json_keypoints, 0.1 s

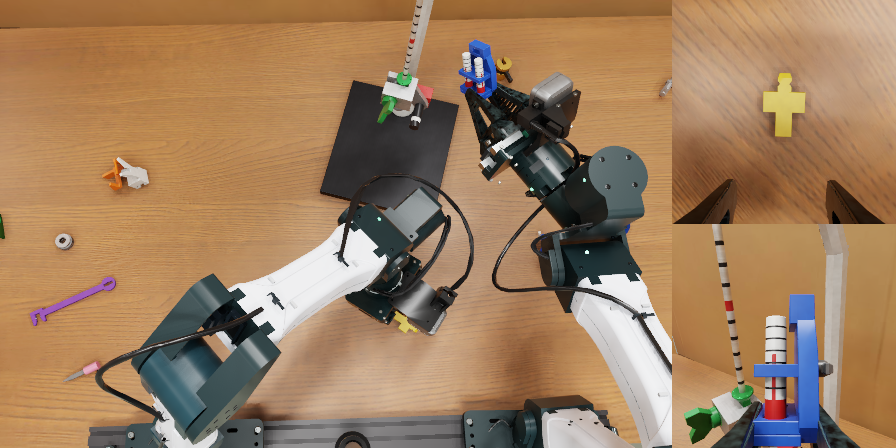R 392 -142 339, 83 55 5, 55 -83 -5, 25. L 199 -48 71, -15 -21 -97, -80 60 0, 45. Camera 34 43 928, 32 -1 -95, -3 -100 0
{"right": {"points": [292.6, -208.4, 332.7, 380.1, -123.6, 339.9, 404.8, -160.6, 337.6]}, "left": {"points": [217.0, -23.3, 187.1, 172.7, -29.0, 71.2, 224.4, -67.6, 71.3]}}

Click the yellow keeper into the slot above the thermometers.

{"right": {"points": [292.6, -208.3, 332.7, 386.9, -133.7, 339.3, 398.0, -150.3, 338.2]}, "left": {"points": [216.0, -25.4, 182.0, 171.5, -30.6, 65.9, 223.9, -69.9, 66.1]}}
